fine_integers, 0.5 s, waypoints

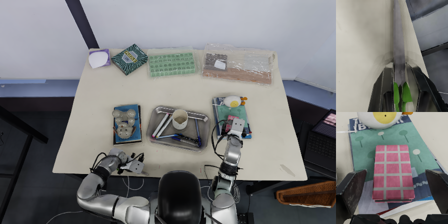R 395 -264 81, 81 -24 -54, -28 -96 1, 74. L 200 215 13, -10 -23 -97, -93 37 1, 15. Camera -29 23 1052, 45 3 -89, 2 -100 -2
39494,-26388,8125,26176,-3645,14234,7374,19995,21455,1271,16444,-24076,1984,1537

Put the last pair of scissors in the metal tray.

39501,-26393,8136,26172,-3620,14221,7418,20482,21632,4106,16967,-23845,2074,651
